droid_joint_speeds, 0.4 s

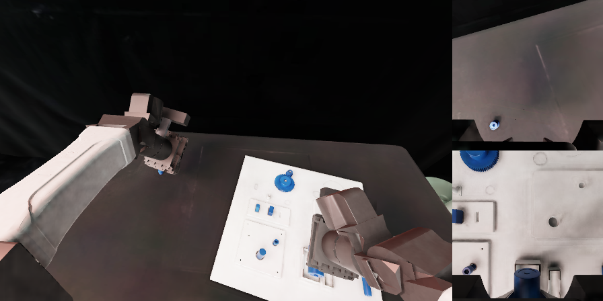R joints 21 88 60 -45 12 33, 277 -155 63, 35 -8 -93, -24 -97 -1, 29. L joints -3 124 106 -43 8 15, 498 216 73, 47 -16 -87, -33 -94 -1, 38. Camera 192 55 550, 63 0 -78, 4 -100 2

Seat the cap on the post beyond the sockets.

[0.00, 0.00, 0.00, -0.02, -0.01, 0.00, 1.00, 0.20, 0.15, 0.15, -0.01, 0.12, 0.20, 0.49]
